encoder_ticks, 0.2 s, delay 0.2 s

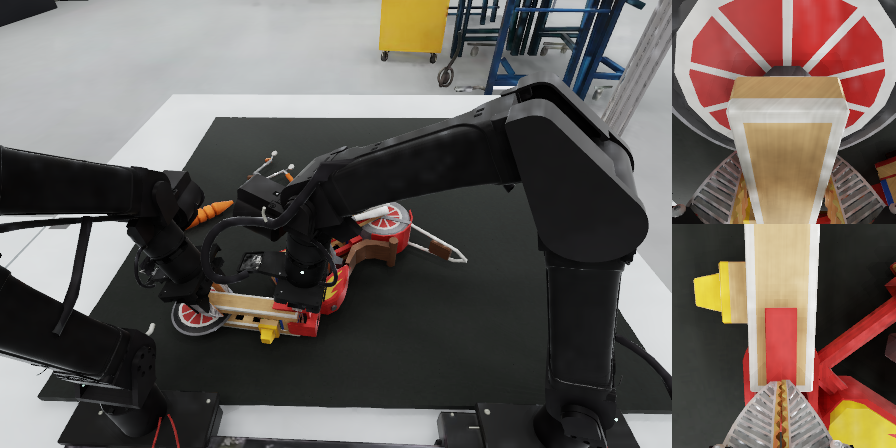R joints 68 110 79 -48 1 -19, 160 78 87, 10 17 -98, 99 -9 8, 0. L joints -5 72 34 -48 18 -89, 177 221 62, 2 -31 -95, 99 -11 6, 31. Camera -195 -3 566, 75 4 -66, 4 -100 -1
2823,3295,2951,1501,2063,1834,0,1993,2867,2438,1497,2256,1041,31

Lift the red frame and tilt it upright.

2824,3329,2922,1542,2064,1838,1,1964,2863,2436,1504,2265,1012,0
